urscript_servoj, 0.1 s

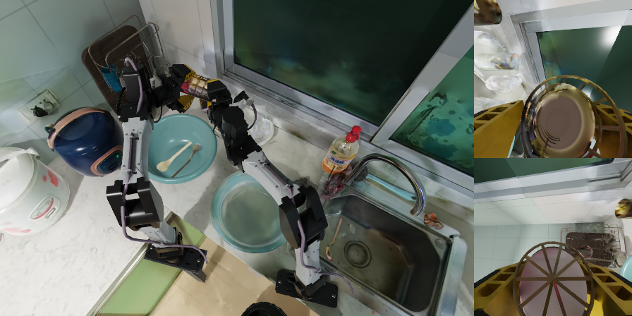R joints 46 114 97 25 10 91, 446 193 379, 80 58 14, 8 13 -99, 61. L joints 22 92 93 -25 54 -70, 451 264 377, 80 -55 -24, 20 -14 97, 86. Camera -118 -31 981, 49 13 -86, 24 -97 -1
servoj([0.8070, 1.9917, 1.6878, 0.4392, 0.1758, 1.5927]) # right
rq_move(91) # right
servoj([0.3784, 1.6112, 1.6200, -0.4321, 0.9402, -1.2223]) # left
rq_move(20) # left

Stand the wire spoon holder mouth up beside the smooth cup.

rq_move(203) # right
servoj([0.3747, 1.6049, 1.6253, -0.4248, 0.9189, -1.2410]) # left
rq_move(17) # left
